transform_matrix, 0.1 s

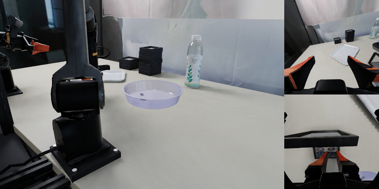R 227 12 30, 0 3 -100, 100 -6 -1, 28. L 170 294 177, 98 3 -21, -1 -98 -18, 100. Camera -194 -637 289, 69 63 -36, 67 -74 0
right matrix: 0.065 0.998 -0.004 0.227 0.997 -0.065 0.033 0.012 0.032 -0.006 -0.999 0.030; gripper: 0.028
left matrix: 0.211 -0.007 0.977 0.170 -0.172 -0.985 0.031 0.294 0.962 -0.175 -0.209 0.177; gripper: 0.100

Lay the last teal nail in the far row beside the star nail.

right matrix: 0.060 0.998 0.001 0.227 0.998 -0.060 0.027 0.010 0.027 -0.001 -1.000 0.024; gripper: 0.025
left matrix: 0.211 -0.007 0.977 0.170 -0.172 -0.985 0.030 0.294 0.962 -0.174 -0.209 0.177
